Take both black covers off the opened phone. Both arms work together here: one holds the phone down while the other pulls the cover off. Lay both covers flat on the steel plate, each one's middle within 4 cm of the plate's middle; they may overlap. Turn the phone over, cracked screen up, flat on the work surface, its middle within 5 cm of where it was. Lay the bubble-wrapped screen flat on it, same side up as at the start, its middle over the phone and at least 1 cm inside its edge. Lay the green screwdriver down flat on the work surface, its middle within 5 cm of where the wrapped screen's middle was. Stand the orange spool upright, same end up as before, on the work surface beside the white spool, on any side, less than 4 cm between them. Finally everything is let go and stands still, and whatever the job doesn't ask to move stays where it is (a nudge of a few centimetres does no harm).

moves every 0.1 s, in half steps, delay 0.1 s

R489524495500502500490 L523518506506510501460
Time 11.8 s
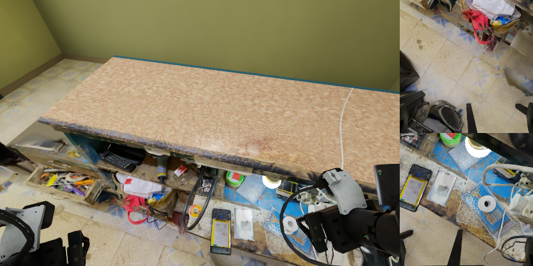C548 R563615285489588546597499526098 L425616270489589545596498527098

R480548491500506500490 L547536510511520505460
R477556486498510501495 L562542507515526506460
R480556483500516502500 L569536503519528507460
R479558485502518500500 L571536505519530507461
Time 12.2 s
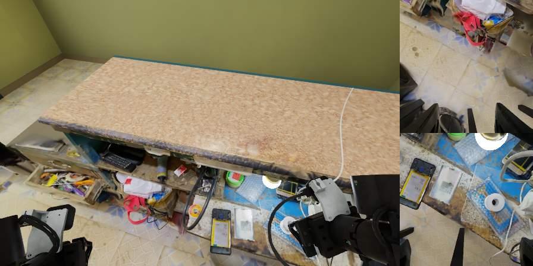C548 R559623284488589544596499528089 L431623272491586550598499518037

R481558485500518500500 L568538507517530506480
R483558486500522500500 L568542507517530506495
R484560490500522500500 L570544507517530506500
R486556490502522500500 L565542504515528506500
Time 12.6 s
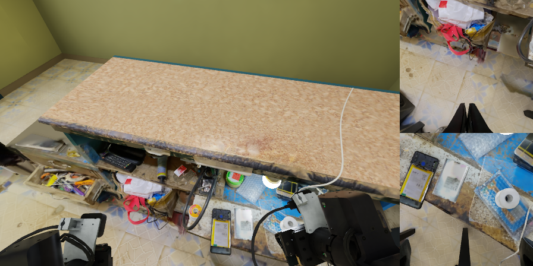C548 R554633281489589544597499525089 L442630274497580560600502502004

R485556492502524500500 L563542505517528506500
R483558492502524500500 L564544508517528508500
R485556494501524502500 L563542505515526508500
R483556502501524502500 L561544505515526508500
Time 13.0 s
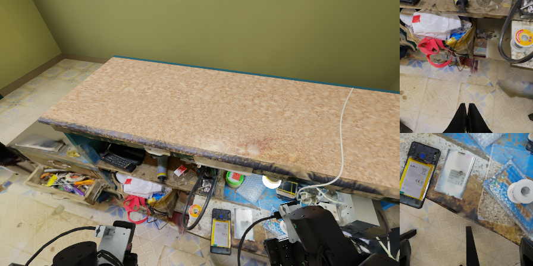C548 R549644278492590543598499520089 L454639276506574567599506485004

R480558507500524502500 L560546507518526509500
R479554509500522500500 L559544504517526508500
R478554515498524500500 L559544504514526510500
R476558523496524499500 L560544507516528510500
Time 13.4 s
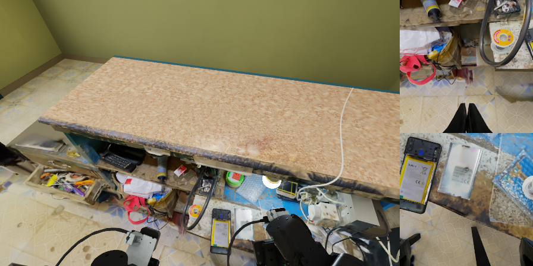C548 R544654279494590543599501514089 L465647278514568572595511471004

R478556523494522499500 L556544506516526510500
R477554527492520498500 L557548504516526510500
R471550534492520500500 L560550507516528510500
R473546535494518501500 L559552504512526509500
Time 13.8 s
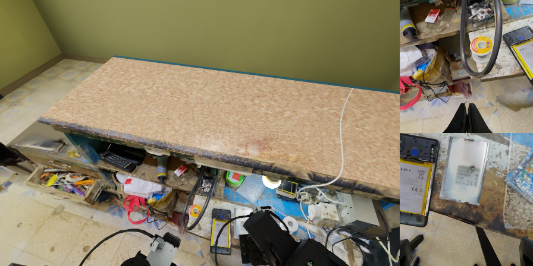C548 R539664283498592538600500505089 L476654280524560576589518458004

R469542536494516501500 L559556504512528511500
R463540540495516503500 L561556505514528512500
R461534542495514503500 L559554502514528512500
R455524549497514505500 L559556502511526513500
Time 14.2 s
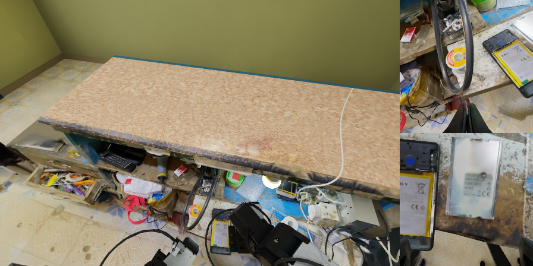C548 R534673289503595533600498498089 L486662283534554577581525447004

R448514559500512508500 L562556507514526512500
R443514562502512509500 L564558508514528512500
R450514560502510509500 L564552516510524511500
R455512559501510506500 L565538528510520509500
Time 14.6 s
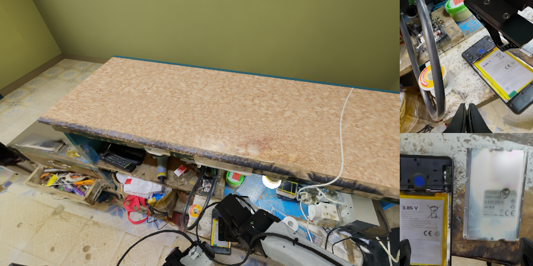C548 R528679296504596529600498493089 L497670285543548577572533439004

R463504551502508507500 L556516530511514505500
R463502551502506507500 L558500541512510501500
R467502550503506505500 L557494545513508499500
R469502550503506505500 L553498544511506499500
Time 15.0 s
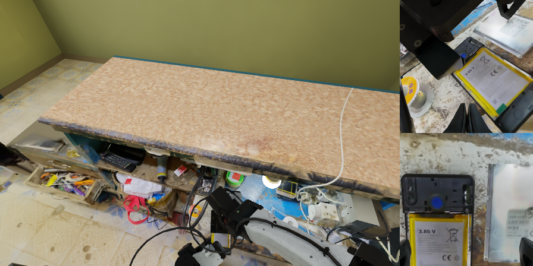C548 R523683302504596527600498491089 L506677289547548574566537434004

R478498540505506505500 L537496532508504500500
R483498535505506505500 L531498524506502499500
R486500534503504505500 L527498523506502499500
R486502532503504503500 L528500521
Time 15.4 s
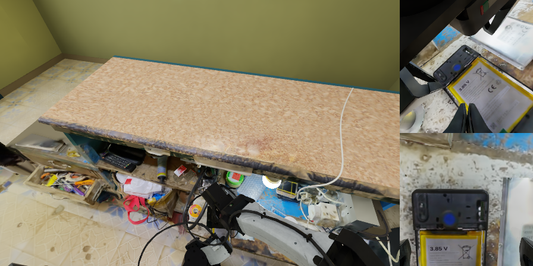C548 R520685306505596526600498491089 L510680292548548573564538433004

R487500530 L524498520
R487498528 L524496518504502499500
R487496530503504503500 L522496518
R487496528 L522496518
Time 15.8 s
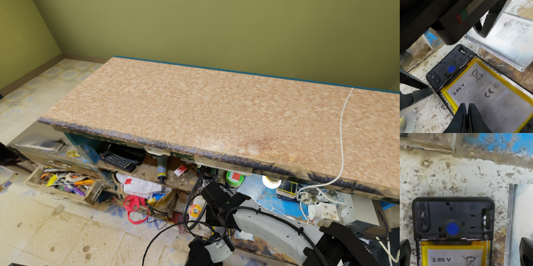C548 R519687307505597526599497490089 L512683294548549573563538433004

R489498528 L523498516502500499500
R492496523 L519494515
R493494521 L517486514
R493490521505502503500 L514488512
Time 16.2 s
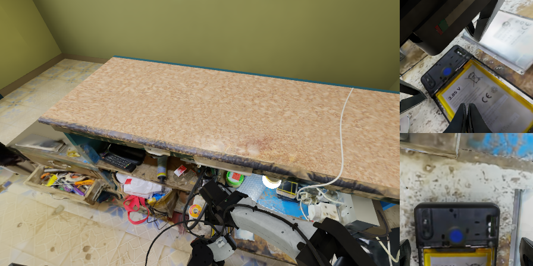C548 R519688308506597525599497490089 L514685295547549573563539433004

R493490521505502503500 L514488512
R493490521505502503500 L514488512
R494492517 L514488512
R496496509 L511490507
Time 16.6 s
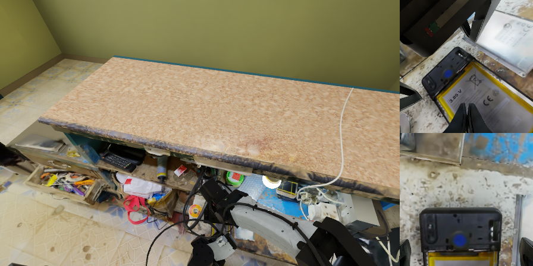C548 R518687310505596526599498489089 L514684295548549573563539433004

R499498504 L505494503
hold
hold
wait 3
R499504504500502500500 L502510500
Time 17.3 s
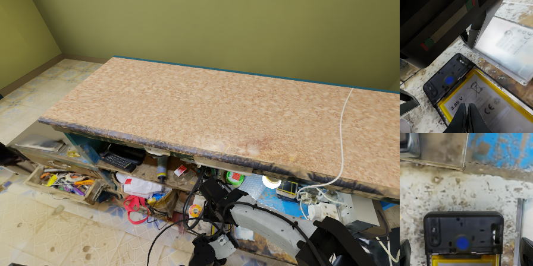C548 R518686311504596527599498489089 L515683296548548574564539433004

R498510508 L502518500
R501514506 L502524500
R501514502 L502520500
R502510499 L502516500
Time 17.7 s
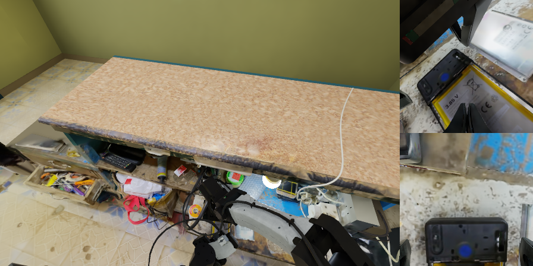C548 R517688312504596527599499489089 L515686296548548573564539433004

R503512497 L502514500
R503514495 L502514500
R506516493 L500518500
R509516490 L499518498
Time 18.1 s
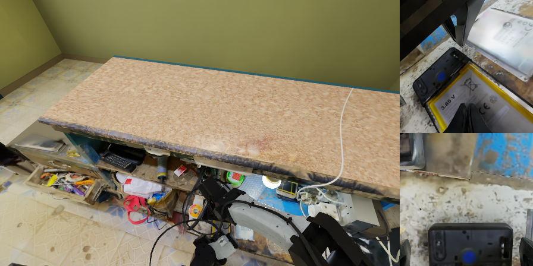C548 R517688313504596528599500489089 L516688297548547574564539434004

R509514490 L497518495
R509512488 L496518493
R509512488495502497500 L494518490
R509512488 L494518490
R509510488 L494518490
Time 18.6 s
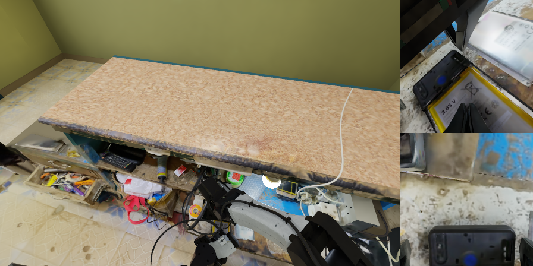C548 R517689313503596528599500488089 L516688297549545575564539434004

R509508488 L494518490
R509508490 L494516490
R509508490 L494516490
R506506491 L494516490
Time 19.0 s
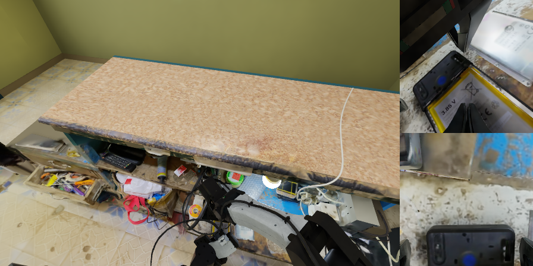C548 R517689313504596528599499488089 L517688298549545575564539434004

R504504493 L494516490
R503502497 L494516492
L494514492
L494514490
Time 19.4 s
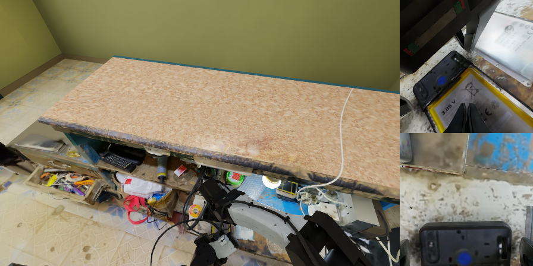C548 R518690312505596527599498488089 L517688298549545575564539434004

L494514490
L494514492
L494514492
L496514493
L496512493
L496510493
L496510493
L496510493
L495510495
L497508495
L497508495
L497508495
L497508495
L497508495
L497508495
L497508495
L497508495
L497508495
L497508495
R498500500500500500495 L497508497
R498500500500500500495 L497508495
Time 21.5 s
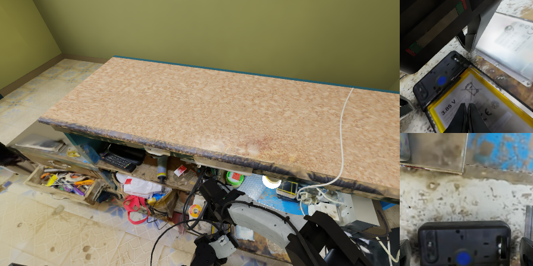C548 R518690312505596526599498488088 L517688298549545575564539434004

R500500500500500500493 L497508495
R500500500500500500493 L497508495
R500500500500500500493 L497508495
R500500500500500500493 L497508495
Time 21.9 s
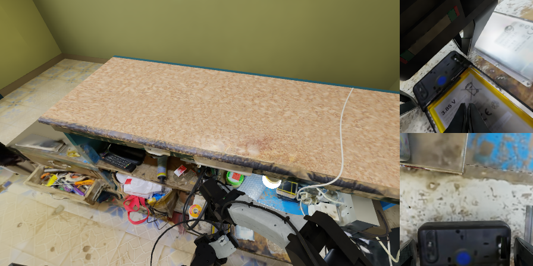C548 R518690312505596526599498488080 L517688298549545575564539434004

R498500500500500500493 L497508495
R500500500500500500493 L497508495
R498498501500500500493 L497508495
R498498501500500500493 L497508495
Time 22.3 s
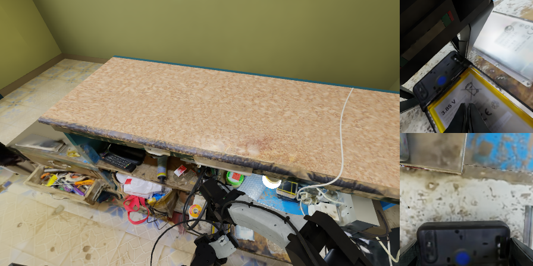C548 R518690312505596526599498487072 L517688298549545575564539434004

R498498501502500500495 L497508495
R498498501502500500506 L497508495
L497508495
L497508495
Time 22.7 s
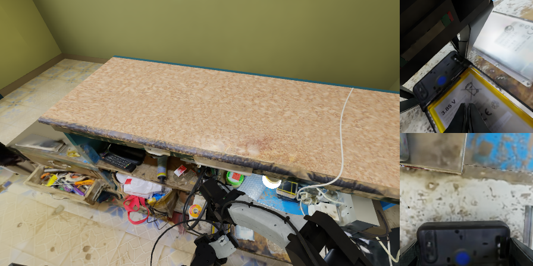C548 R518690312505596526599498487072 L517688298549545575564539434004

L497508495
R492484508505500503509 L497508495
R487472518509500506500 L497508495
R485452521510500509500 L497508495
R481432526514500512500 L497508495
R483440520512500509500 L497508495
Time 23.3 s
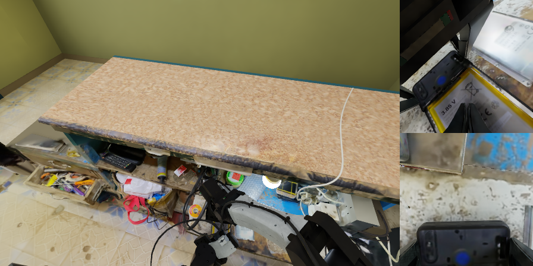C548 R518690312505596526599498487072 L517688298549545575564539434004

R486454517509500506500 L497508495
R494476509503500503500 L497508495
R497486505500500500500 L497508495
R497490503 L497508495
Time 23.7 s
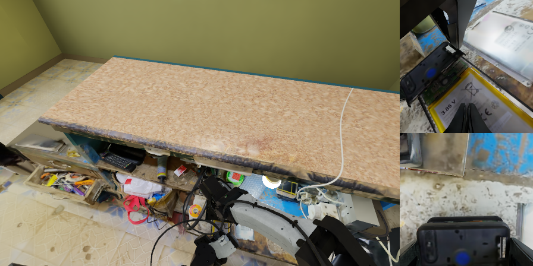C548 R518686312504596527599499487072 L517688298549545575564539434004

R497492503500500500500 L497508495
R495494503 L497508495
R495494505 L497508495
R494492507 L497508495
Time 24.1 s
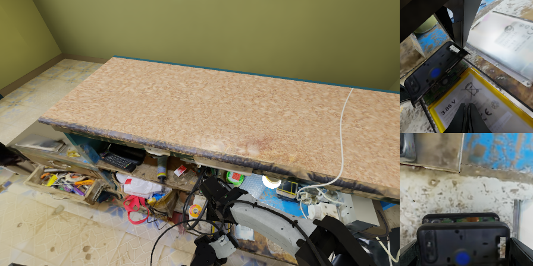C548 R518686311505596526599498487072 L517688298549545575564539434004

R496492507 L497508495
R494492507 L497508495
R494492507 L497508497
R494492507 L497508495
R496492507 L497508495
R496494507 L497508495
R497496505 L497508495
R497498503 L497508495
